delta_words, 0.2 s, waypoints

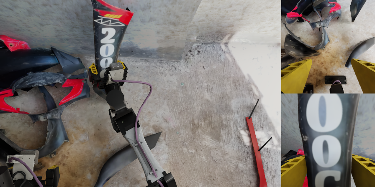R -100 742 299, -30 3 95, 92 28 28, 83. L -296 716 -74, 0 89 46, 100 0 0, 94. Camera 1026, 5 97 24, 100 -5 0

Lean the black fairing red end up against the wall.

R left 2 down 22 away 9 tipnear 1 tipright 1 close 41
